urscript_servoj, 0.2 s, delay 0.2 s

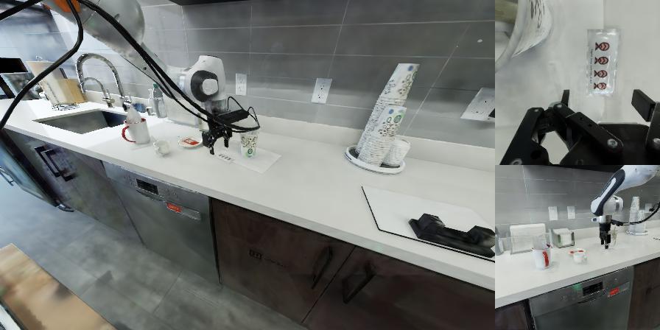R joints -9 34 2 -90 -3 128 -81, 701 -95 29, 3 -3 -100, -96 27 -4, 82. Camera 162 -456 359, 78 32 -53, 40 -91 4
servoj([-0.1629, 0.5948, 0.0417, -1.5658, -0.0551, 2.2267, -1.4060])
rq_move(17)

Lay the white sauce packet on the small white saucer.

servoj([-0.1856, 0.5960, 0.0538, -1.6026, -0.0314, 2.2721, -1.4402])
